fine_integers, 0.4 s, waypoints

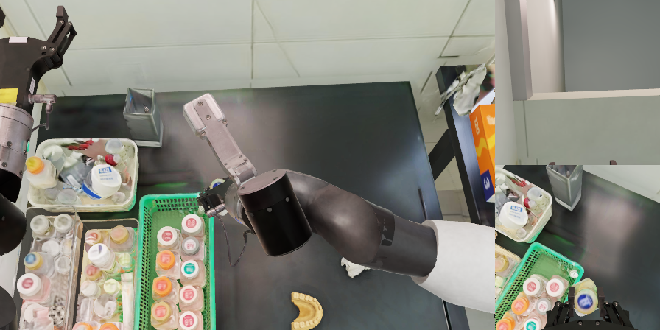R 429 67 174, 49 30 -82, 51 -86 -1, 28. L 539 287 431, 100 0 2, 0 -100 0, 71. Camera 111 23 897, 44 0 -90, 0 -100 0
42871,6686,17388,-27479,-7489,-8592,2787,53918,28685,43140,21942,-33,22482,7060

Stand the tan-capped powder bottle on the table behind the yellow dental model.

43431,-8515,16980,-27531,-7463,-8641,0,53915,28689,43147,21922,-19,22493,7060
